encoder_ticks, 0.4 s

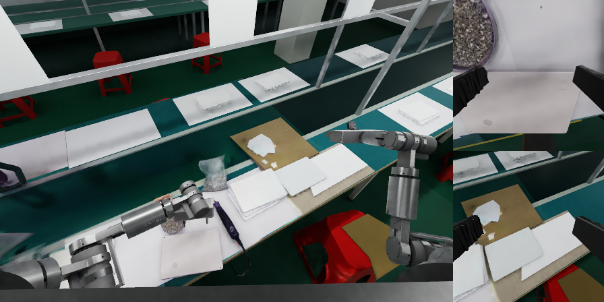R joints 118 -65 -70 -94 11 79 -9, 723 -521 372, 76 -1 -65, 0 -100 2, 96. L joints 56 101 -42 -46 -15 83 -68, 460 109 72, 1 0 -100, 14 -99 0, 96. Torso joints 252. Base. Camera 60 -2 1017, 66 -3 -75, -2 -100 2
3390,1305,1257,974,2176,2947,1949,96,2685,3193,1569,1527,1883,2997,1278,96,252,0,0,2048

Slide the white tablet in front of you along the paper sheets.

3390,1305,1257,974,2176,2947,1949,96,2684,3195,1569,1540,1878,2989,1283,96,252,0,0,2048
